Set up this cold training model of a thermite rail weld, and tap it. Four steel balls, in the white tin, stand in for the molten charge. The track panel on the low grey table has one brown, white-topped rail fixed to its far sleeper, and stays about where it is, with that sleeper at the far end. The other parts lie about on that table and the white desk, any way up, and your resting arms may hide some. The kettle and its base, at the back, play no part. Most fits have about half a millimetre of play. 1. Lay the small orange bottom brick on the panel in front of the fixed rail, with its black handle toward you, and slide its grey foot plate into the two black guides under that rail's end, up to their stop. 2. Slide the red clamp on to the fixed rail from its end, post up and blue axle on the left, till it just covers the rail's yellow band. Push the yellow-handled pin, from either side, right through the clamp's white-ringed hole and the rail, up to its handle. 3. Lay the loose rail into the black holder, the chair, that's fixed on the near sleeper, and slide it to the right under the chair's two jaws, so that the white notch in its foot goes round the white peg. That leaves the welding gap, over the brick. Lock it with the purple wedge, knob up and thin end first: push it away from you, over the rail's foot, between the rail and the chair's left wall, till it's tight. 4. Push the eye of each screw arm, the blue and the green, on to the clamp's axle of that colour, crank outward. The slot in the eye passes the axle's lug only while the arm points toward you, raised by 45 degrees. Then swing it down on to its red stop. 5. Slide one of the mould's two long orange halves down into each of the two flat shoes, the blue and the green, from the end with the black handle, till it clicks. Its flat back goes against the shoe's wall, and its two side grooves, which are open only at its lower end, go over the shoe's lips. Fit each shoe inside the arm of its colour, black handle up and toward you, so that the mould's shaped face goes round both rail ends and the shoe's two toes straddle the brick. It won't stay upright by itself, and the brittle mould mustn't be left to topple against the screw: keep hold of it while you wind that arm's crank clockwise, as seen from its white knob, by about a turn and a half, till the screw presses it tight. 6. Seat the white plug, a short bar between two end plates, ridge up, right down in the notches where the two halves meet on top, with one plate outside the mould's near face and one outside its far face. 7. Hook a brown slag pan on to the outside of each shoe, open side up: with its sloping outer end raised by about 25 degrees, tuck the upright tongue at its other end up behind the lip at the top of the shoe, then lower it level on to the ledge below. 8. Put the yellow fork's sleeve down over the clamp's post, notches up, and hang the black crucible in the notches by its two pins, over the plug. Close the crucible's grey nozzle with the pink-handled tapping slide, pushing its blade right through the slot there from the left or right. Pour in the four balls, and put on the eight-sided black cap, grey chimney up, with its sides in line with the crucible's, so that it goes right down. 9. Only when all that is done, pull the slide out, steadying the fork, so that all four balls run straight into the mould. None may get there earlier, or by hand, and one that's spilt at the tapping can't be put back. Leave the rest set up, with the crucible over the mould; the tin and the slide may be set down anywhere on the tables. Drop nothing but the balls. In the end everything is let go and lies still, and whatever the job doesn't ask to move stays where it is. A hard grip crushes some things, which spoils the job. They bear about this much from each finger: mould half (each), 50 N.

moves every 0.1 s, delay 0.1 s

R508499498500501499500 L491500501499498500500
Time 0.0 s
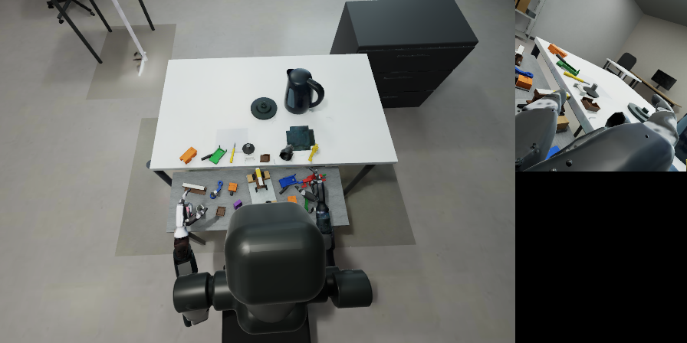C567 R542744345417492555549445567089e564765241 L432735318583488554448452570089e433764217

R517498495500503497500 L482500502498495500500
R526495492500504496461 L470500503496492501461
R534496490499505496461 L463499503495490501462
R527498492499504497483 L470498502496492501484e496499501
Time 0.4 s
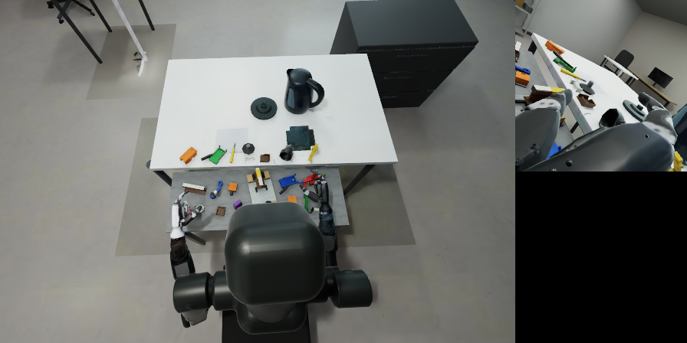C567 R548742343418494557550443565060e566765240 L425736318580490560443454568060e432763216

R529498491499504498500e523496487 L474498502497493502500e497500502
R534496489499505500500e525495485 L473498503497493502500
R533496489498504499500 L475498504497494502500
R535497488497505500500 L478498503498494502500
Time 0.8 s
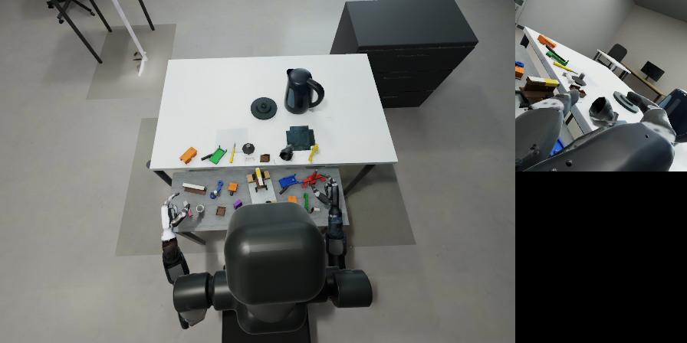C567 R559740341422494562553443563050e573764236 L415736318574495567437457565051e429762216

R536495487497505502500 L480498503498495502500
R533496488498504502500 L484499503498496501500
R533496487497504500500 L490498502499497501500e501501504
R533496486496504499500 L496499502e504502504
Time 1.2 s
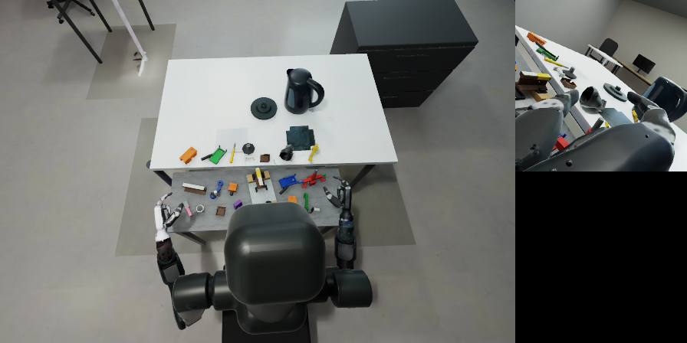C567 R571738337426494567559447560050e579762231 L408735318570498571435458563051e427762216

R531496486497504498500 L499498502
R526497487497503497500
R521498490497502498500
R518498491498502498500e505497492
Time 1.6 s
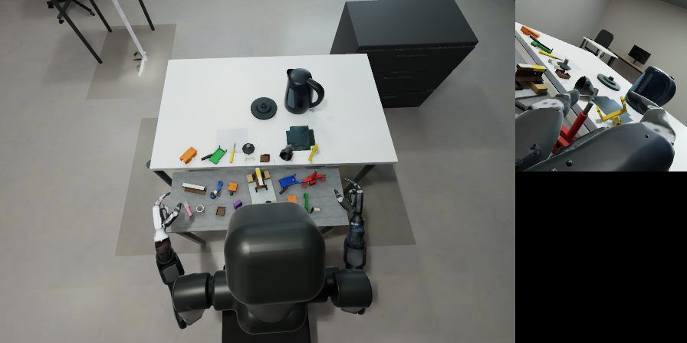C567 R582737333430497571562448559050e584759226 L407735319569498572434458562051e427762216

R514499493498502498500e502498495
R510499495
R507499496
R507499496499500500500
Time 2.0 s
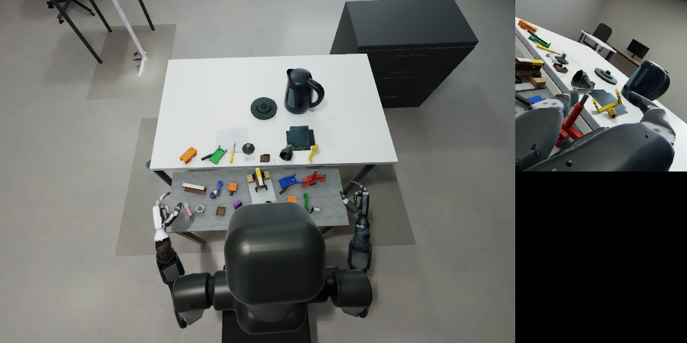C567 R586736332431500573562448559050e586758224 L407735319569498572434458562051e427762216

R509498496499501499500
R509499496
R509498496499501499500 Le505502503
R507499496e497501499 Le506502503
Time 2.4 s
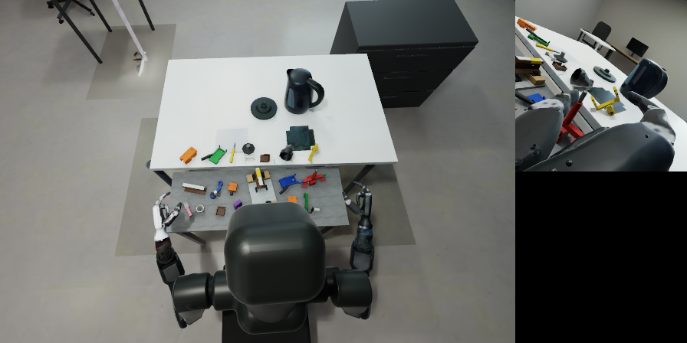C567 R589736331432501573563448558050e587758224 L407735319569498572434458562051e427762217

R504499497e496502500
R502499499
hold
hold
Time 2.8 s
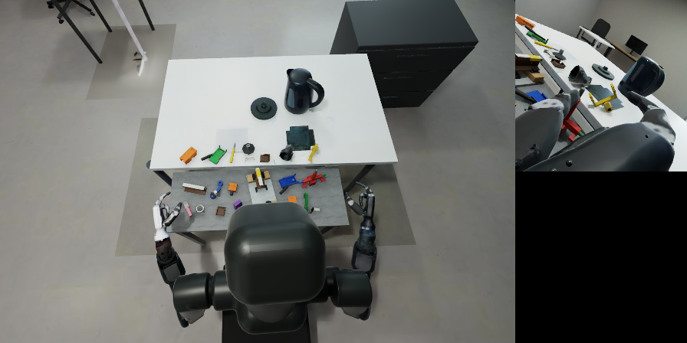C567 R591735330433502574563448558050e586758223 L407735319569498572434458562051e428763217

hold
hold
hold
hold
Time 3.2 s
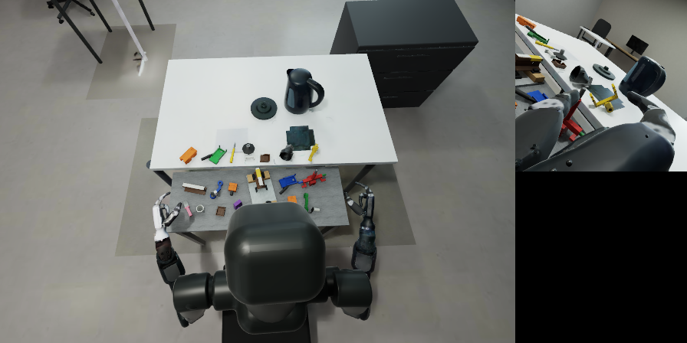C567 R591735330433502574562448558050e586758223 L407735319569498572434458562051e428763217

R490500502500498497500
R480500504500496494500
R469499506501493490500
R463498507502492489500
R470497506502493491500
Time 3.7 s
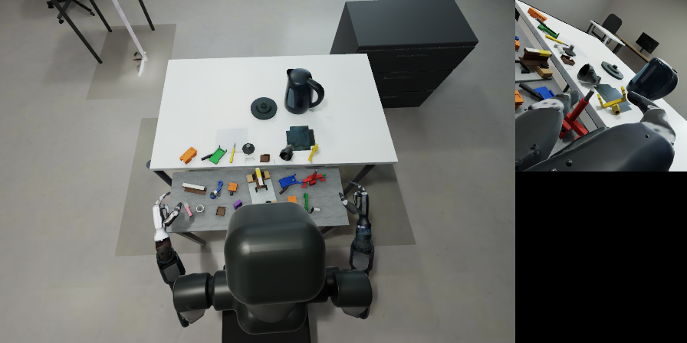C567 R583736331429509570554442562050e586758224 L407735319569498572434458562051e429763217

R469497506502493490500
R466500507502493488500
R469498506503494490500
R469500507503495489514
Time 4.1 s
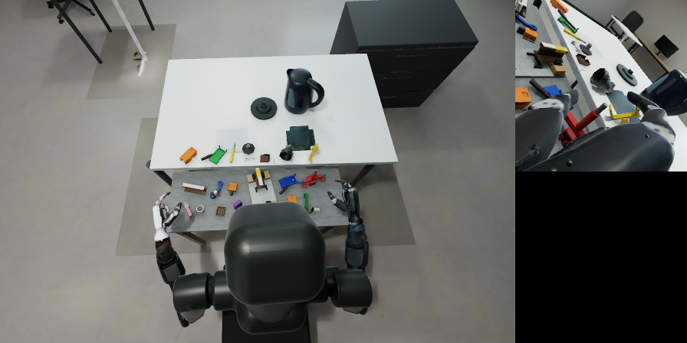C567 R570737333425519564539434565050e585759227 L407735319569498572434458562051e429763217

R467504509503495486514
R471502508503495490508
R472502510504495490500
R469506512504496486500e506500516
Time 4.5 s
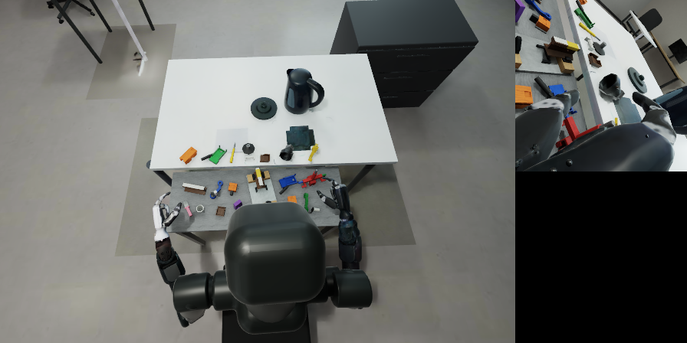C567 R559739335426530560523427564057e584760231 L407735319569498572434458562051e429763217

R474504511503497490500e511498513
R473504509502495489500
R472505510503495485500
R477502508503495489500
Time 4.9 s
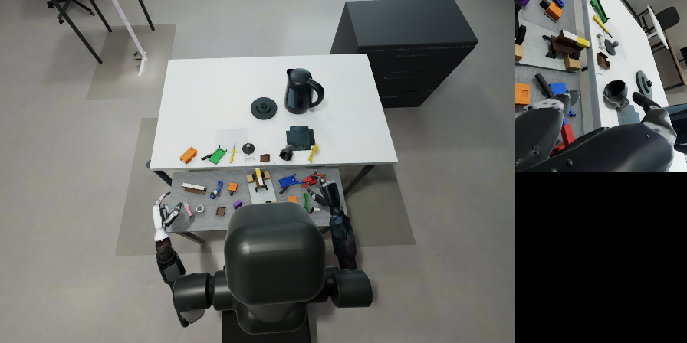C567 R549742338428538558510423563057e585760235 L407735319569498572434458562051e429763217

R475500507503494490500e512496518
R470502507503493485500e515494522
R465501506503491482500
R466497505504491483500
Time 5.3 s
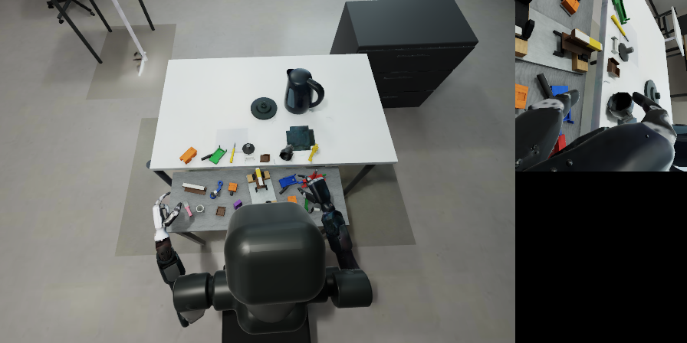C567 R538745340432549554491421560057e587760242 L407735319569498572434458562051e429763217

R467497504505491483500
R468497503505491483500e509493528
R470498503504492483500e510492530
R472498502505492482500
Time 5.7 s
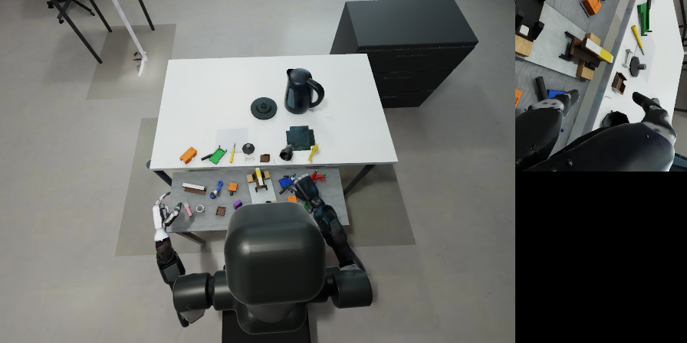C567 R524747340440563549463424553057e588758252 L407735319569498572434458562051e429763217

R473499503505492482500
R473500503504492482500
R473501505504493482500
R472501507505494483500
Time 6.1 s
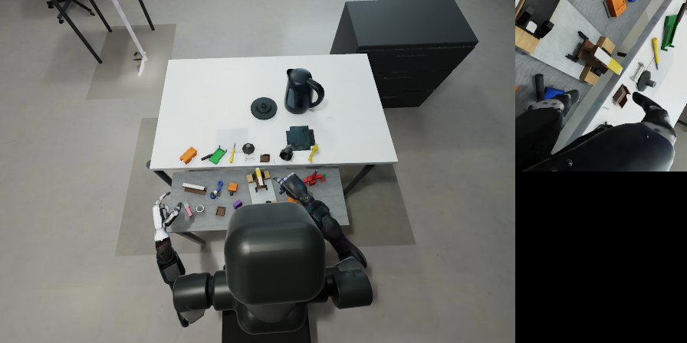C567 R515749340452574547442433546057e588756261 L407735319569498572434458562051e429763217

R470504509505494483500
R468506510504494483500
R467510513503495483500
R465512515504495484500e478490537
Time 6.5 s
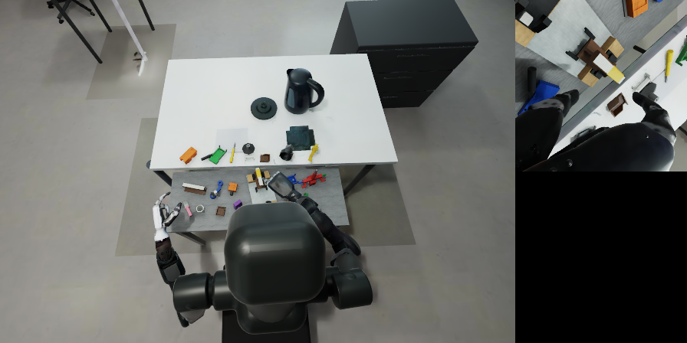C567 R506753342469581549424447539057e583755272 L407735319569498572434458562051e429763217

R473507511503496490500e486491528
R475508511502496490500
R475512514503497487500
R473515513502497488500
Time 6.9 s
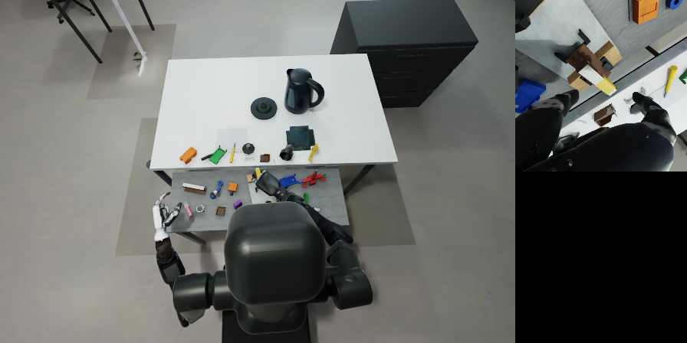C567 R495760347483584551413463533057e575752283 L407735319569498572434458562051e429763217

R468515510502495489500
R468517511503495488500
R469518510502495488500
R469516508502495489500
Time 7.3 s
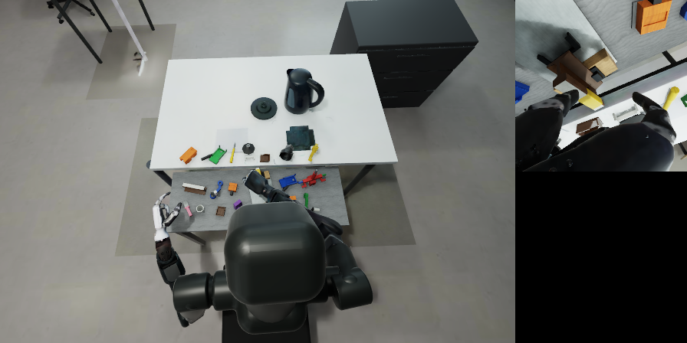C567 R485768350495584554407477528057e565749290 L407735319569498572434458562051e429763217

R472513507503495490500e476487519
R476512505503495491500e480487518
R481508506503496493500
R488503506502498496500
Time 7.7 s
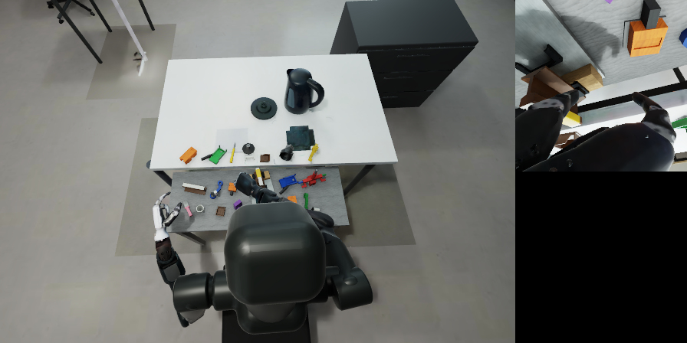C567 R476775351503583556403489522057e557746295 L407735319569498572434458562051e429763217

R490502504502498496500
R490504502502498496500
R490505501501498496500
R491504501501497496500
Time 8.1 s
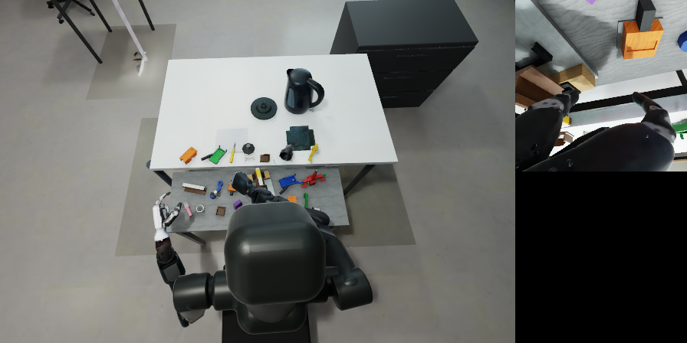C567 R473776353507581558402494520057e553744297 L407735319569498572434458562051e429763217

R492504501501497496500e494492508
R492504502502498497500
R493503503502498497500
R494501502
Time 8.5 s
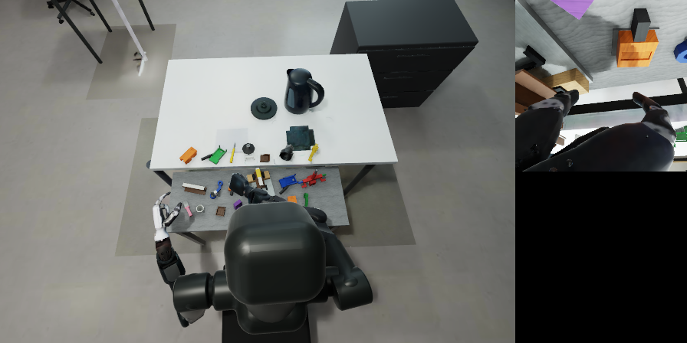C567 R471779353509580559402498517057e550743298 L407735319569498572434458562051e429763217

R497500501
R498499501
hold
hold
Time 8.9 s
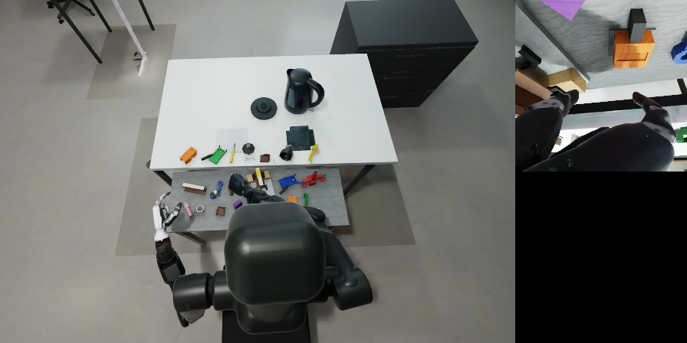C567 R470779353510580559401499517058e549742299 L407735319569498572434458562051e429763217

hold
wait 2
R494505496
R488510492
R481514486
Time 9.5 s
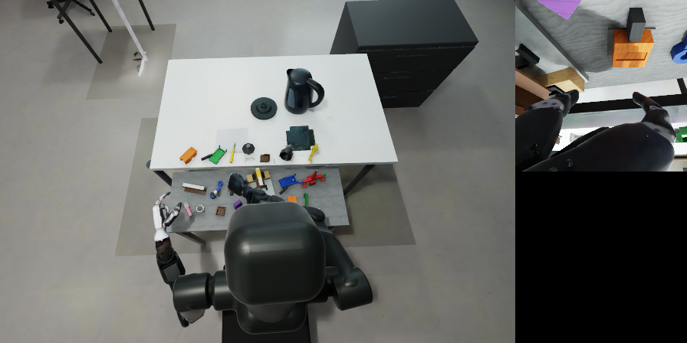C567 R469779353510579560401500517058e548742298 L407735319569498572434458562051e429763217

R477516484
R480516486
R484515489
R492513499
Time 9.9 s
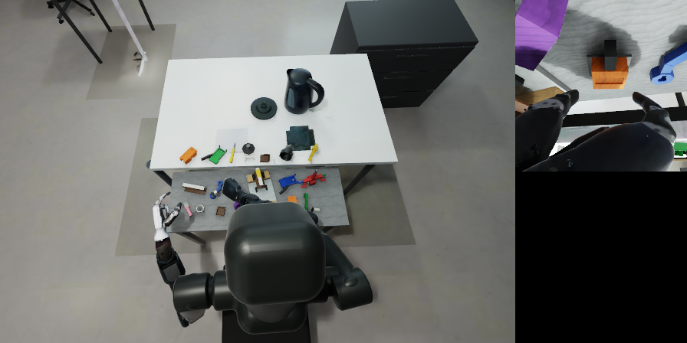C567 R462784349509579561401499516058e542744295 L407735319569498572434458562051e429763217

R497513506
R501511509
R503509508
R501504504
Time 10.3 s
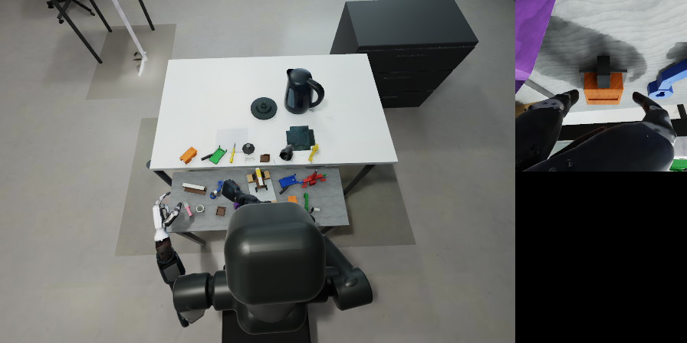C567 R461790350509579560401500515058e539744294 L407735319569498572434458562051e429763217

hold
R499499500500500501460
R500499500500500501460
R500499500500501500460
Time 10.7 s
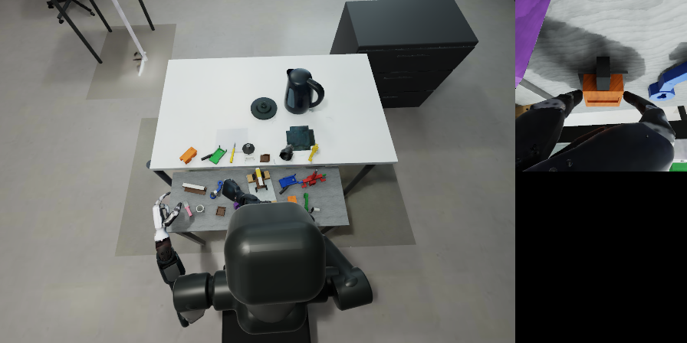C567 R461790350509579560401500515040e538744294 L407735319569498572434458562051e429763217

R501500500500501500467
R500500500500500500467e502496505
R500500500500500500467e502496505
R501499502
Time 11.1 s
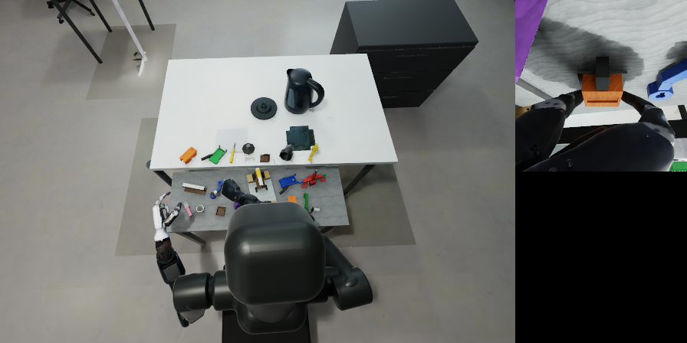C567 R460790350509580560401499516038e538743295 L407735319569498572434458562051e429763217

hold
R502497500
R504494500
R503489501
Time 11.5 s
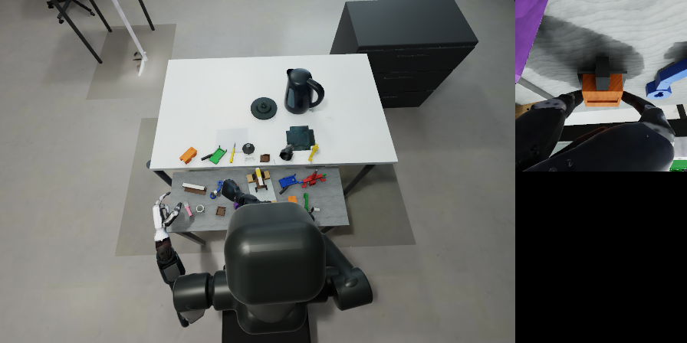C567 R460789350509579560401499515038e539743296 L407735319569498572434458562051e429763217

R501486501
R500482501
R500479500
R500485500
